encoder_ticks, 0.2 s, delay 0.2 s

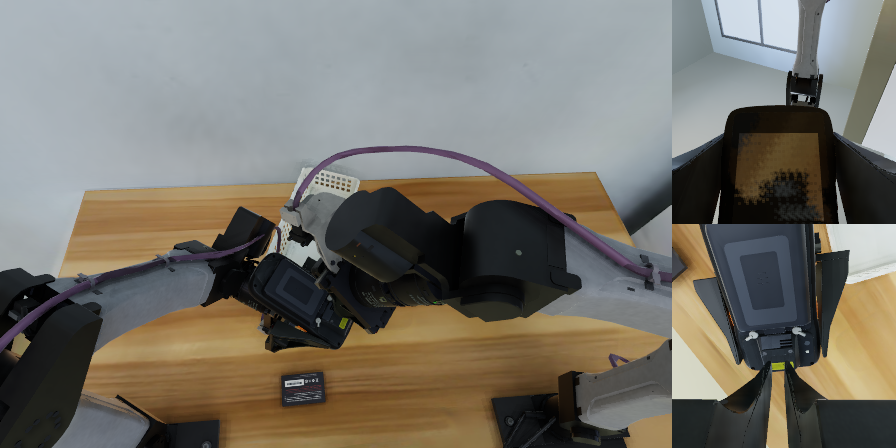R joints 71 91 95 -57 7 17, 132 33 252, 30 53 -80, 80 -59 -9, 9. L joints -32 91 42 -19 83 -114, 133 41 196, -49 -86 -12, 87 -49 -2, 75. Camera -47 72 742, 52 -7 -85, -8 -100 4
2859,3086,3125,1405,2122,2245,9,1679,3078,2526,1832,2988,752,75

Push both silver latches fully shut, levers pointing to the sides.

2867,3081,3089,1424,2113,2166,9,1679,3078,2526,1832,2988,752,34
